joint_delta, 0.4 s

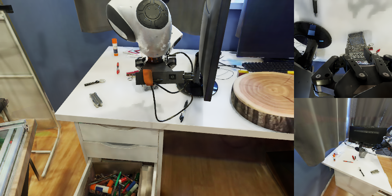R joints 60 31 -34 -124 106 141 -133, 535 323 145, 25 63 -74, -95 31 -6, 42. Camera 310 -314 490, 23 79 -57, 96 -28 0

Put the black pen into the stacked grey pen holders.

R481500480463531533544499
